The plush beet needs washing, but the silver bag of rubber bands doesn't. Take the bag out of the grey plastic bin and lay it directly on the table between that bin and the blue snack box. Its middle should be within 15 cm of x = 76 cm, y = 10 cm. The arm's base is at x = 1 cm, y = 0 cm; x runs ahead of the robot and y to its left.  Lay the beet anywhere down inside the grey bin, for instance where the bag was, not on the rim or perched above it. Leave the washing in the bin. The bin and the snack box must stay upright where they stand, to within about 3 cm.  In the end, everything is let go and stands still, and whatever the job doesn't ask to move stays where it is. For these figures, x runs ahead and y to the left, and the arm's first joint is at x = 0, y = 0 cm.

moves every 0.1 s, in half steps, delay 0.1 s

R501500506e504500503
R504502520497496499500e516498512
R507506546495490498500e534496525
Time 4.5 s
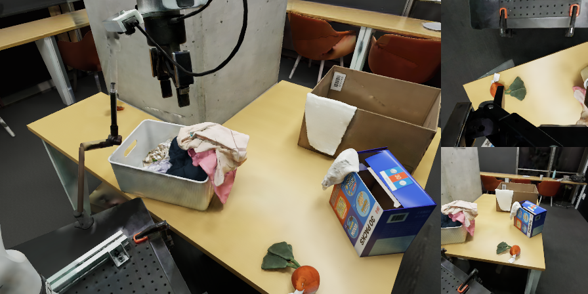C538 R477581388507597475450525583088e388519322

R513510579492484498500e557496542
R519514615489478497500e582498563
R521522648487474498500e604504582
R517534678487472498500e621514601
R509546700490470499500e632526617
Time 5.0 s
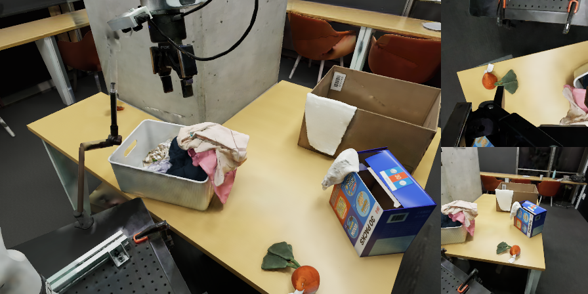C538 R477585406513595471439531573088e398520331

R496560719492468502500e638544632
R480572732497468506500e637564644
R465584737501470511500e637584651
R453594735504474516500e628606656
R442604728506478519500e617626657
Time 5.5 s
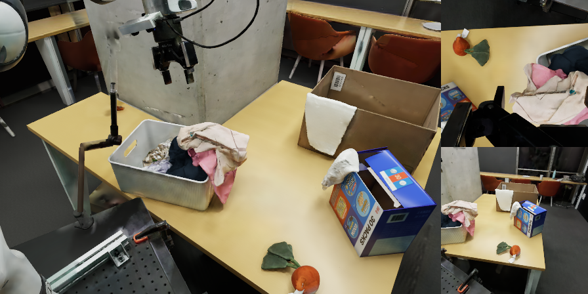C538 R470599446518595473423530556088e418529352

R434612713508484523500e601646657
R430622693508492527500e584660650
R432630671508500532500e566672642
R437636648507506535500e546680630
R445642625506512536500e527682617
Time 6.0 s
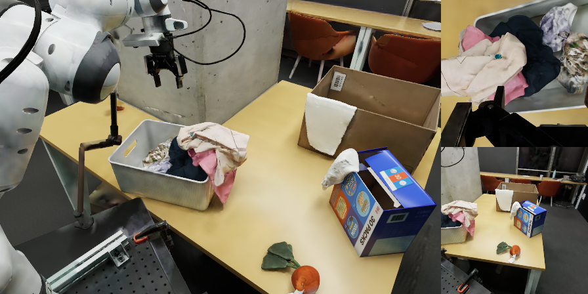C538 R455623481506598480414515548088e432552375

R454646600503518535500e511680603
R461648576499522532500e496672589
R468642554496524530500e483660573
R474630537494524526500e473642560
R480612522492524523500e468620549
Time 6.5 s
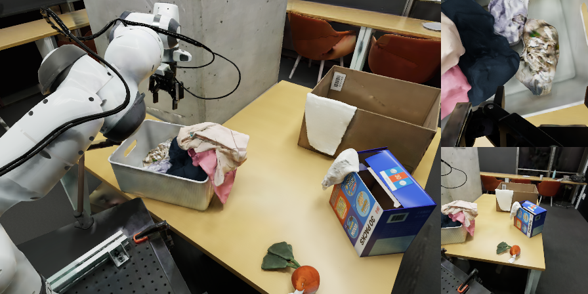C538 R447651494486597481416499555088e436578389

R486586512492520515500e465594537
R492554507494516510500e471564527
R495522503496510505500e476538518
R498500501496508502500
R500490500497506499500
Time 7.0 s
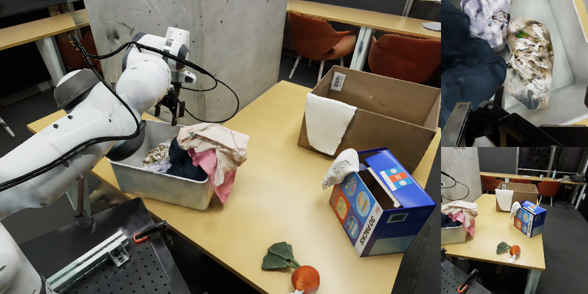C538 R445664496477595480421494561088e434591394

R500488500
R499492498
R500494496
R499496498
Re488504507
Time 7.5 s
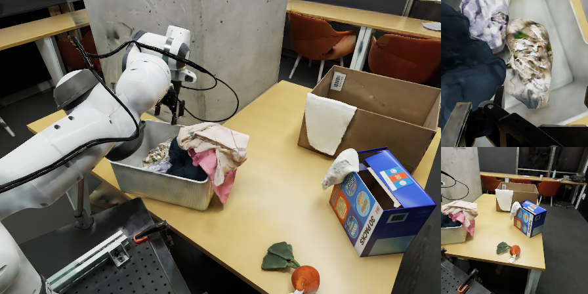C538 R445663496477595480422495562088e433591394

hold
hold
hold
hold
hold
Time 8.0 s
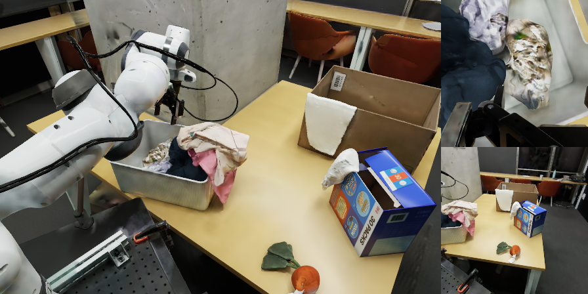C538 R445663496477595480422495563088e433591394

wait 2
R491512491
R482524483
R466544471500498500500
R457554459
R465542460502496499500
R465546457
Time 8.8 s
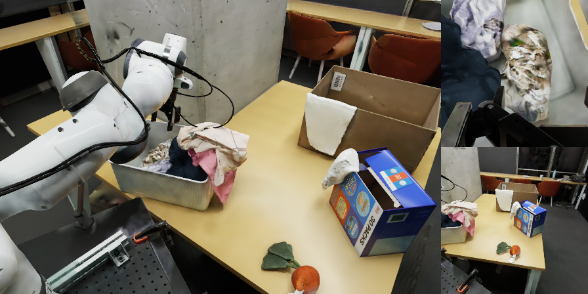C538 R440671493476595478422495563088e438591391

R465554457503496496500
R464562458504496495500
R469574464505496497500
R477584469
R485578476
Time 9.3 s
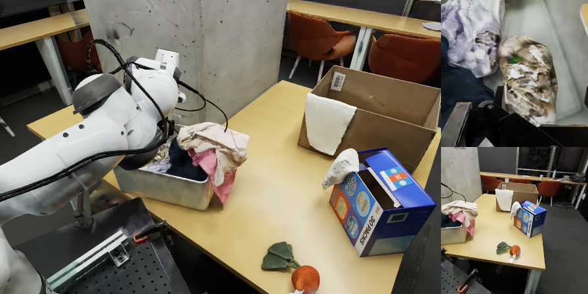C538 R434683488478595477421496561088e445592387

R489576483
R493566490
R494556494
R496546497
R499540498
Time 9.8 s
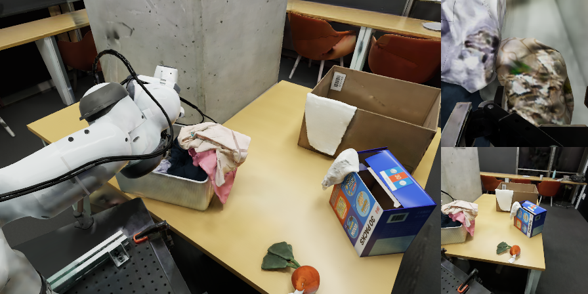C538 R433696485477595477421496561088e447596386

R498532501
R499528503
R499530503
R499534503
R499538503
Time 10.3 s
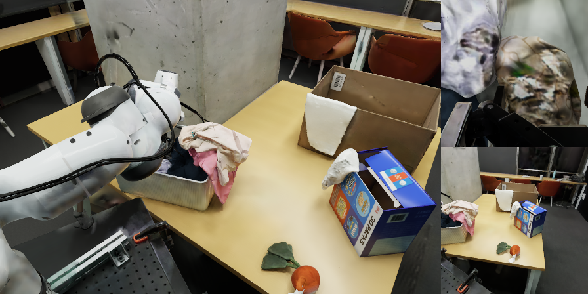C538 R433698485478595477421496561089e447598386

R497540504e496504505
R496532505e495502503
R497522506
R496512505
R496508505
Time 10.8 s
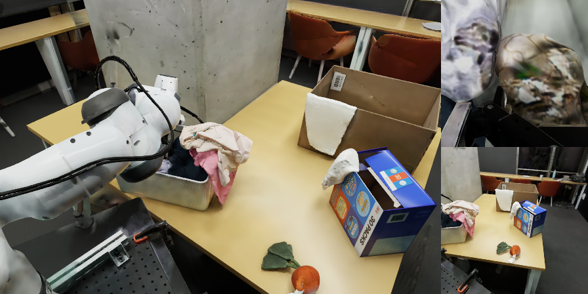C538 R433703485478595477421497561089e447599386

R496506505
R496506505
R497502504
R496500502
hold
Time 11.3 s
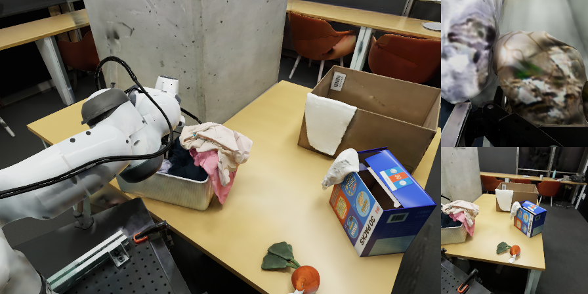C538 R433704486477595479422495562089e446599386

R498496496
R498494496
R498494496
R498494496
R501494497
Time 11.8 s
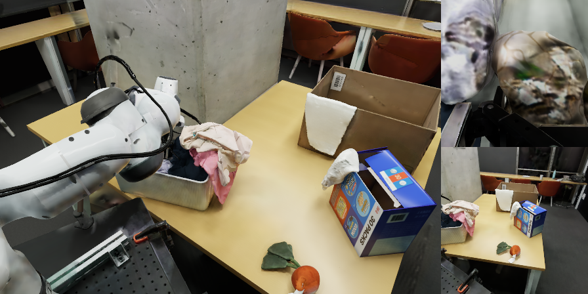C538 R432704485478595480421495561089e446598386

R502494499
R502496499
R502498499
R504498498
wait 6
R501500497497500499460
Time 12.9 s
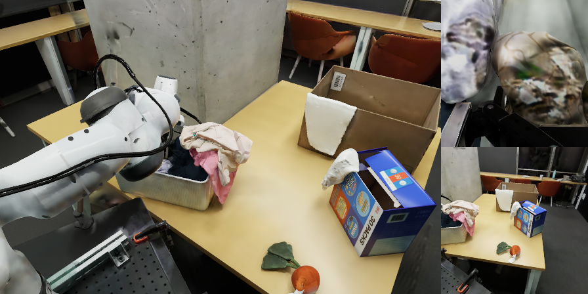C538 R432703486478595480421495561088e447598386

R501500497497500499460
R501500497497500499460
R499504498498500501460
R497504499498500501460
R498504501500500500460
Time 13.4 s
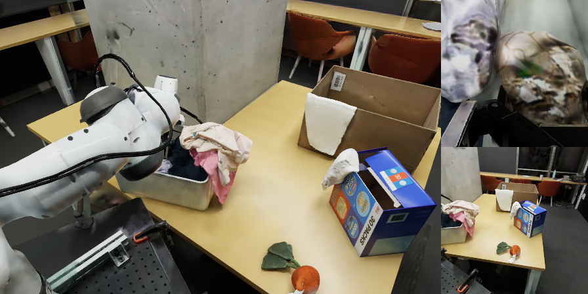C538 R433703485478595479421495561083e447597386

R498504501
R498504501
R498504501
R498504501
R495492498499500503490
R493480495
R488462491501500506490
R484444488500502509490
R484422488501502511490
R488406486503500510490
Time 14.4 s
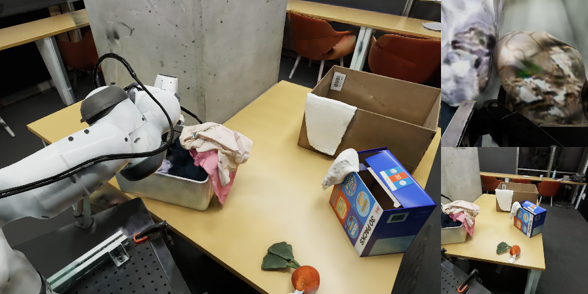C538 R431698484474594478421492561083e448595385

R492394489503500510490
R493388488503500510490
R496384489502498508490
R499382489503498505490
R500372491
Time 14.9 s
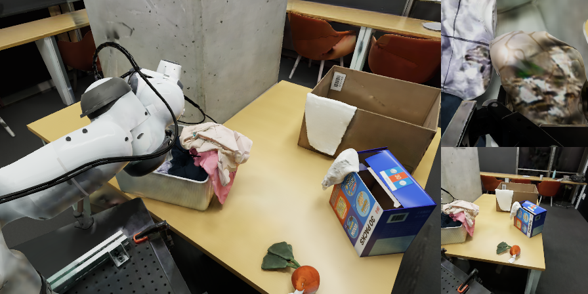C538 R430683484469593479422488562083e450589382

R500362491
R500348491
R500338491
R501332490
R504330491
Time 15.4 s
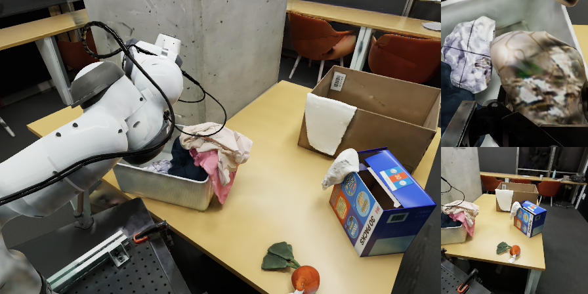C538 R429658484468592479421486560083e450579380

R513332491
R522336490
R532344487
R539350483
R531394490
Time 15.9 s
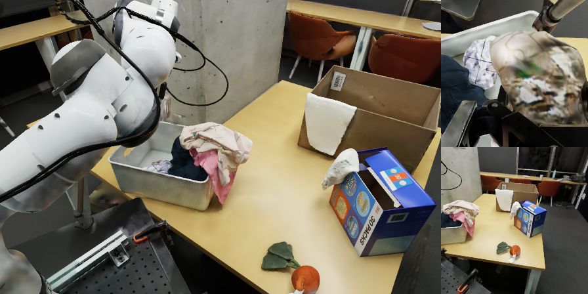C538 R433628481469593478421488561083e447568377

R520434496
R510468501
R504484503
R504488503
R502488504
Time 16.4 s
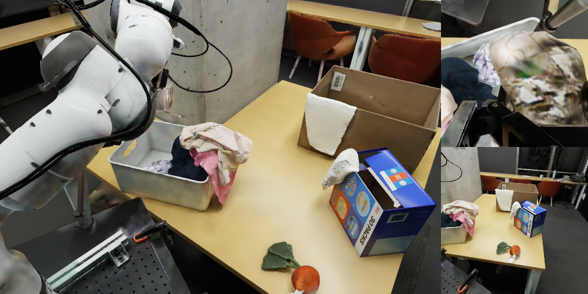C538 R434624480469593479422488561082e446565377

R505488504
R504488503
R504490503
R501494502
hold
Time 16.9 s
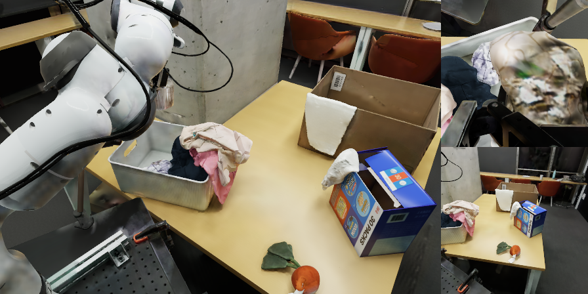C538 R435622481468593480422487561082e446565377

hold
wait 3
R516502491500504500490
R532502483500508500490
R562502468500516500490
R585502456499522498490
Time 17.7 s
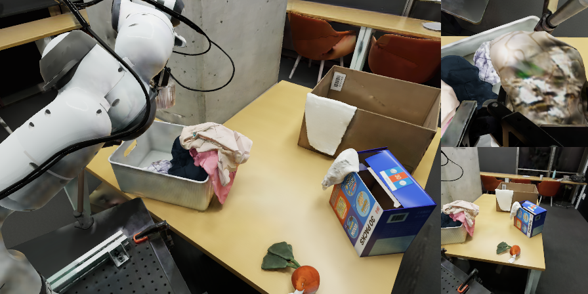C538 R438622479468593480423487563082e448564374

R612502442498534496490
R627502433498544496490
R639502425497554495490
R646502421499560494490
R645502419498566492490
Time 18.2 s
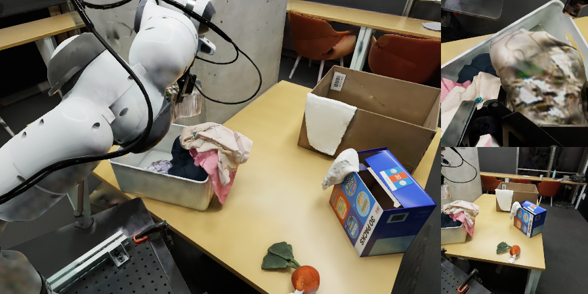C538 R465622467465593488441488580082e457562361

R645502419495568491490
R641502421495570491490
R642504425495572491490
R643508429495574491490
R645514428494574489490
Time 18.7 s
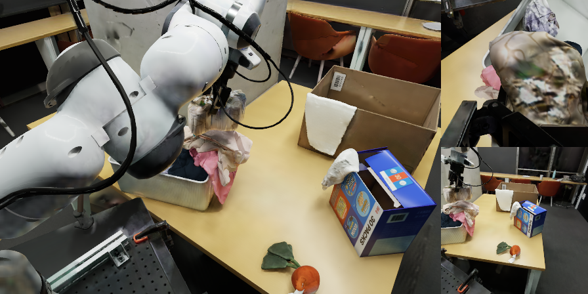C538 R496622451466594501480491598082e464559345

R646526430493574490490
R647536431493572492490
R643558436493570492490
R639576442496568493490
R626602455497564495490
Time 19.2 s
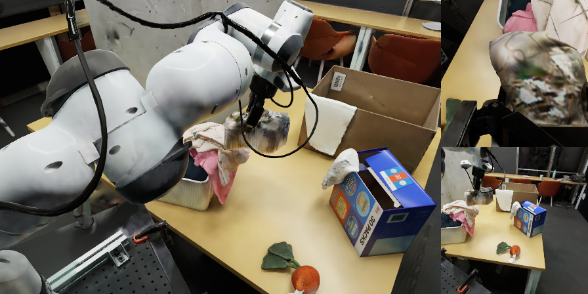C538 R527631434475596512526495596082e468562335

R612626467497560495490
R588652482498550496490
R571672493499542498490
R548682504501526497490
R532684512501516497490
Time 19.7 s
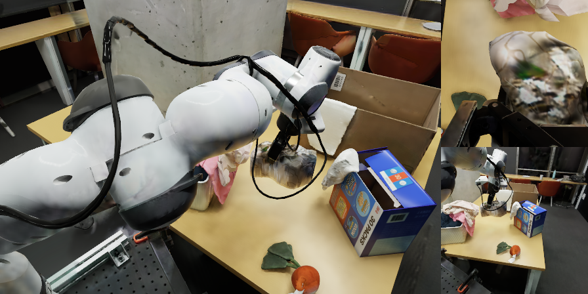C538 R543658427480597517550495587082e472571333

R514676522499508498490
R504664528499506498490
R503648530
R504634532
R506620528
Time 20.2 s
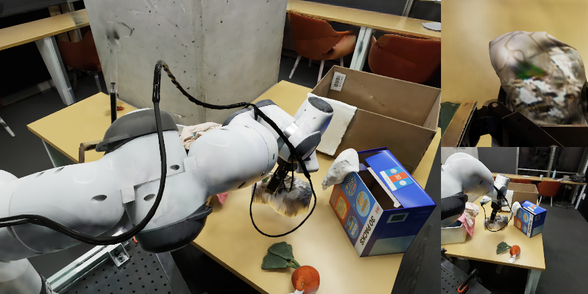C538 R544684427480596517551496586082e476583335

R505610527
R506598524
R503588523
R503574523
R503564521
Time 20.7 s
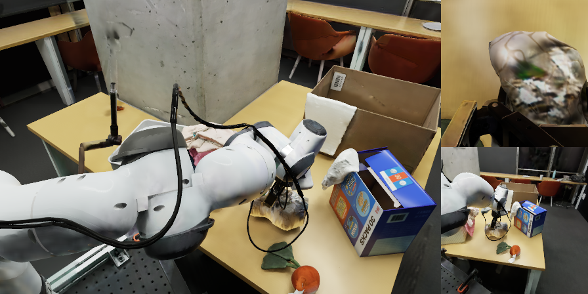C538 R544699428480596517553496585082e477592338

R504546520
R503534519
R502526517
R500522516
R499522514
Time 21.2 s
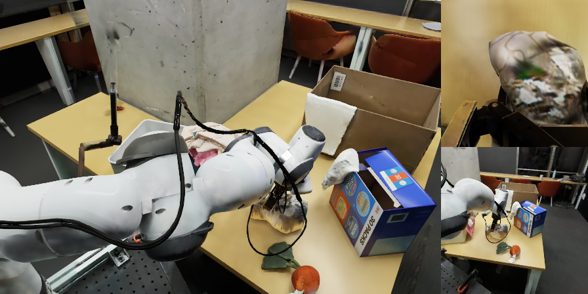C538 R545701429480596518553495584082e477596340

R496524514
R496522514
R499516510
R500508504
hold
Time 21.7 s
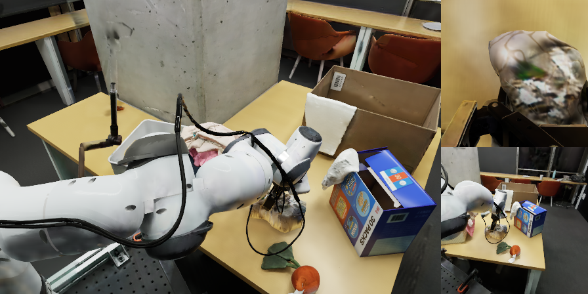C538 R544704431481597517552495585082e476597341

hold
hold
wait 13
R499502498500500500514
R497502499500500500507
R497502499500500500507
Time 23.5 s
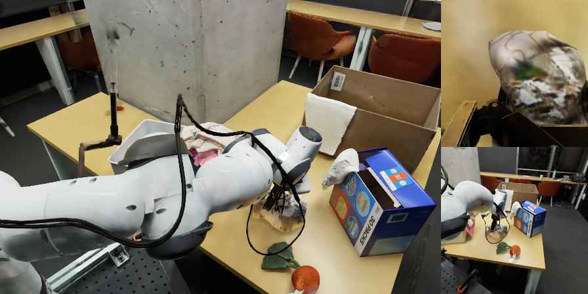C538 R545704431482597517553495585086e476598341

hold
hold
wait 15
R501490497
R501482497
R502470495
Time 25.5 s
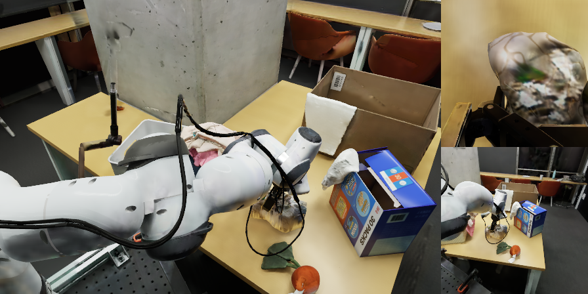C538 R544704431481597518553495585089e476597341

R502460492
R504450491
R503442489
R500432488
R500424487
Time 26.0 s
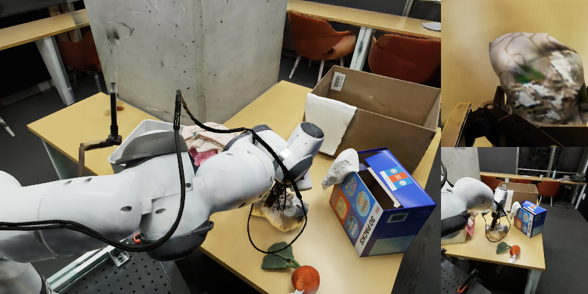C538 R546698431483597519553493585089e477593338

R496406489
R494392489496500505500
R493370474495508503500
R491358459494518501500
R493388408494538497500
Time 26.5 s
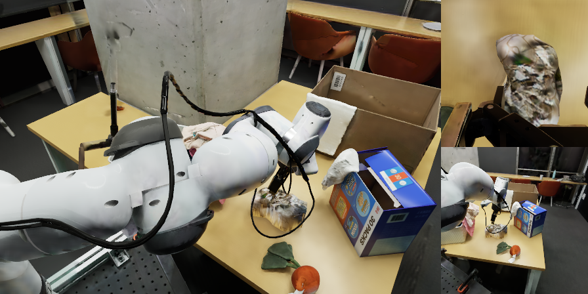C538 R548676429486597520558492581089e475580331

R493422361493552495500
R494468330494566489500
R492498318496574489500
R488514320495578487500
R491518325491578484500
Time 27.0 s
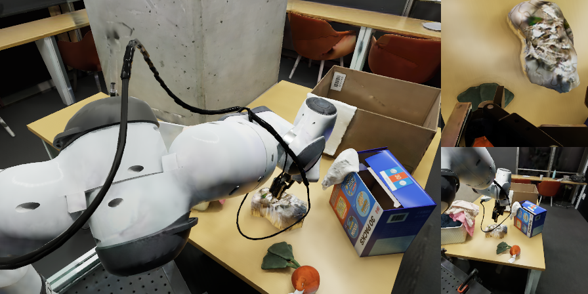C538 R550670403499598522583489554089e470564315

R495512341490574482500
R501502351490570482500
R506494369490562482500
R510490381493554483500
R513486398494544485500
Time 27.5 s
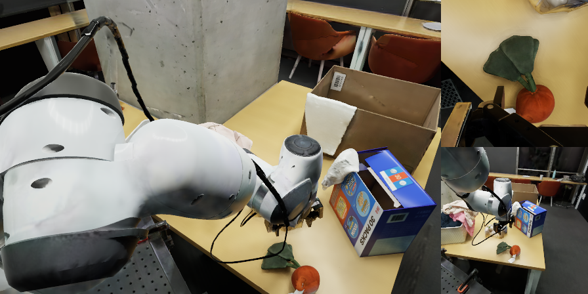C538 R550676373515598514598483511089e461551306

R513486411495536487500
R515484428496528489500
R517484443496522489500
R517482468497512490500
R516482487498506492500
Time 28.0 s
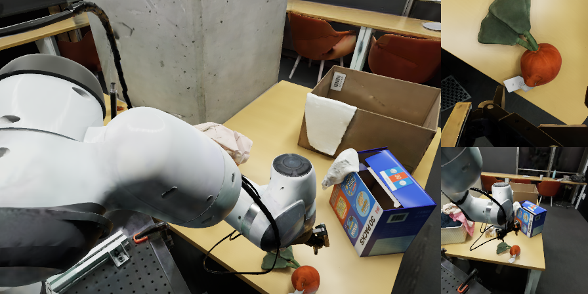C538 R550677360520597509598480496089e457546305

R516482500499502494500
R518482504499500494500
R519482506499500494500
R521482505499500494500
R518486504
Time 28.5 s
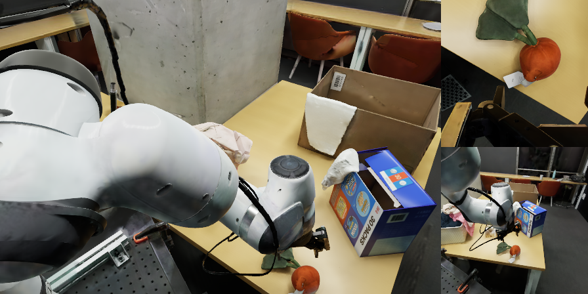C538 R550676360522597509598479495089e456545306

R514490504
R510496506
R507498505
R506502503
R504502500
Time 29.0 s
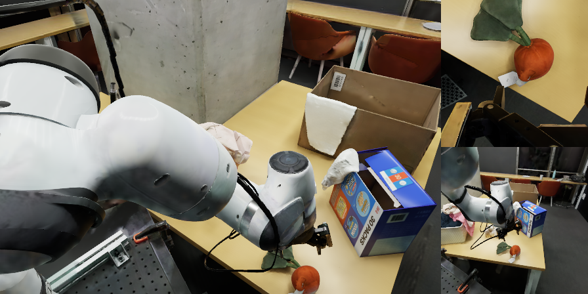C538 R552674360523597508597477495089e455545307

R504502498
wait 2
R499504503
R499504503
R499504503
R499504503
R499504503
R499504503
hold
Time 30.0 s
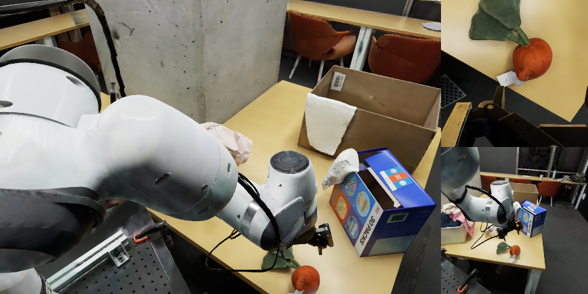C538 R552674360523597508597477495089e456545307

hold
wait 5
R505516502
R510534501500498500500
R520562503500496500500
R529584503
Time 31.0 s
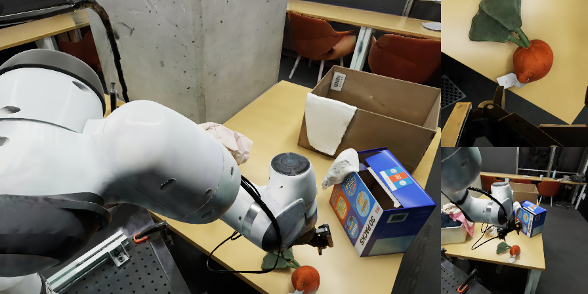C538 R552677360523597508597477497089e458548307

R530580504502498499500
R533584510
R535586510
R535584510
R535582510
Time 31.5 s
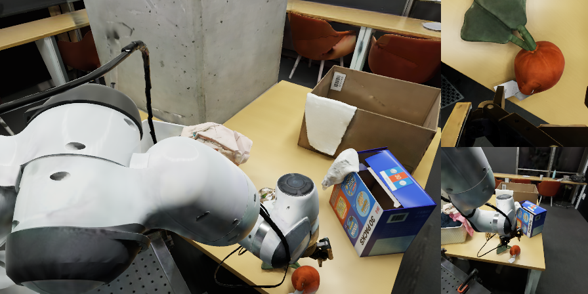C538 R556693361521597508598479498089e466558308

R534574511
R530562509
R527550508
R523540505
R521530505
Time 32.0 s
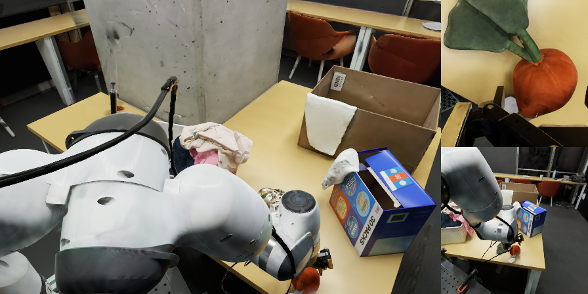C538 R559705362521597508598479498089e471568311

R518524504
R515520503
R514520501
R514520501
R513520500
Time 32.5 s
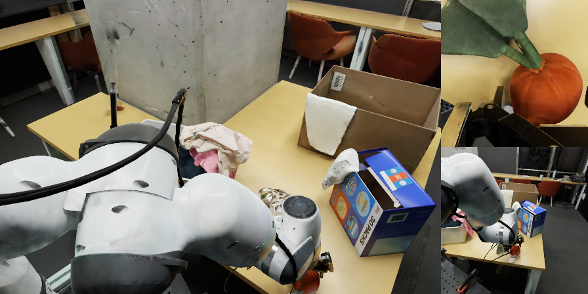C538 R561709363521597508598479498089e473572312

R512514500
R510508501
R509504500
R507500501
R505500497
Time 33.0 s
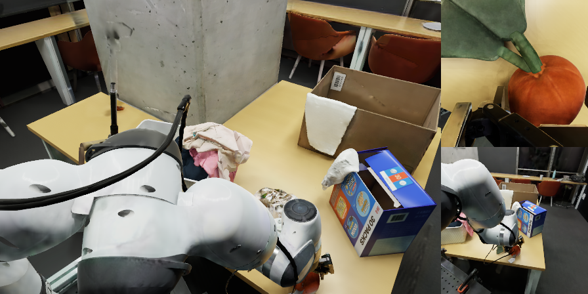C538 R562711363522597509597478498089e474574312

R502500499
hold
hold
hold
hold
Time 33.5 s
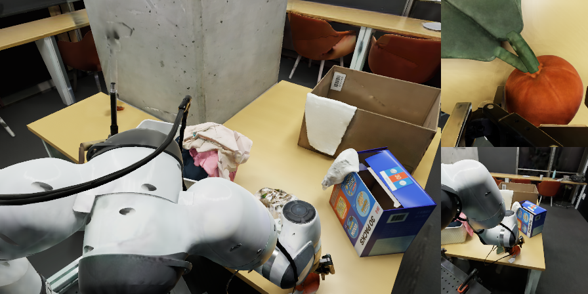C538 R562711363523597509597477497089e474574313

R499498498500498500460
R499498498500498500460
R499498498500498500460
R499498498500498500460
R496500497499498503460
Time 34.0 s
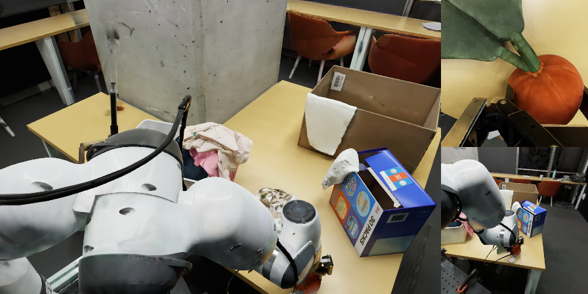C538 R563711363524597509597477497070e474574313

R496500497499498503460
R496500497499498503460
R496500497
R496500497
R496500497
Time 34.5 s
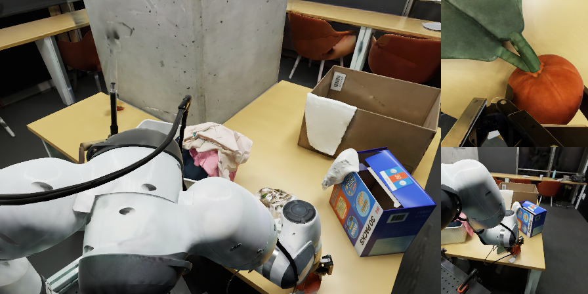C538 R563711363524597509597476498070e474574313

R496500497
R496482497
R496464497
R496428500
R494396501
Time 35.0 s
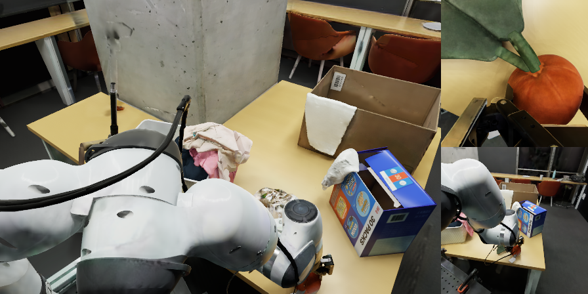C538 R563709363523597510597478498070e473571311

R484356504500494500490
R472328506498488501490
R446302513497472504490
R425286518496460505490
R407280526494446506490
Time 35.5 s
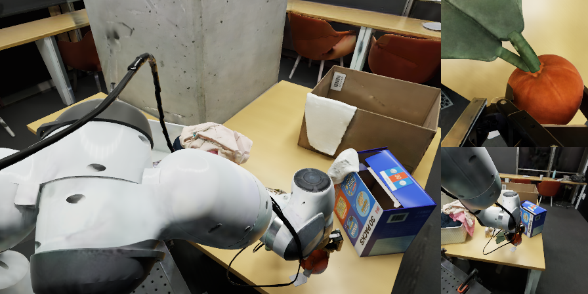C538 R562679368520597514597478509070e464557306

R396282527494440506490
R382296539494432506490
R376310549494428506490
R368336572494424506490
R363358591494422506490
